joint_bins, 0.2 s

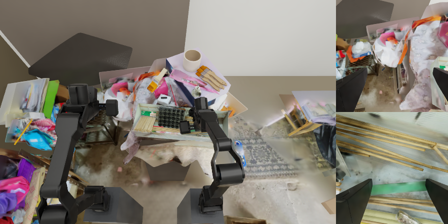R joints 5 97 61 -36 1 -3, 356 -198 -27, 31 2 -95, 15 -99 3, 68. L joints 0 71 73 -45 0 1, 352 236 189, 73 1 -68, 1 -100 -1, 86. Camera -82 -47 864, 51 0 -86, 2 -100 1

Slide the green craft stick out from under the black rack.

127 134 136 116 126 120 206 128 128 128 128 128 128 255
